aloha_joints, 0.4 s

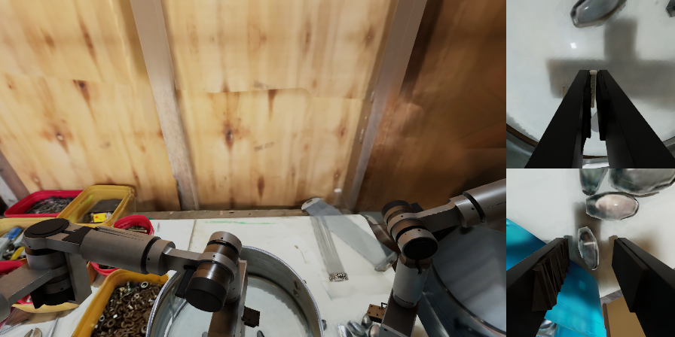R joints 28 52 -26 -101 95 67 32, 461 -287 39, -11 -13 -99, 79 -61 0, 41. L joints -10 83 -9 -87 -74 89 -6, 485 49 42, 0 0 -100, -99 12 0, 6. Base. Camera 253 2 638, 82 1 -57, 0 -100 -1
[-0.180, 1.445, -0.161, -1.524, -1.293, 1.561, -0.101, 0.08, 0.490, 0.916, -0.451, -1.757, 1.665, 1.167, 0.560, 0.56, 0.000, 0.000, 0.000]

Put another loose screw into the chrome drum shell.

[-0.158, 1.447, -0.144, -1.512, -1.272, 1.537, -0.095, 0.00, 0.442, 0.937, -0.462, -1.729, 1.632, 1.131, 0.565, 0.45, 0.000, 0.000, 0.000]
